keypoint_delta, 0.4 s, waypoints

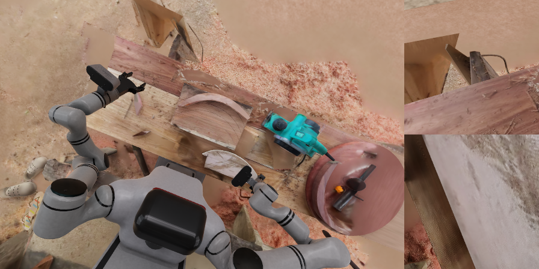R 267 860 -319, 21 96 -19, 64 1 77, 41. L -277 782 149, 36 81 47, 77 3 -64, 64. Camera 908, 0 99 -10, 100 0 0

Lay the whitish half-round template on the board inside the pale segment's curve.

R354463593564488519506487460
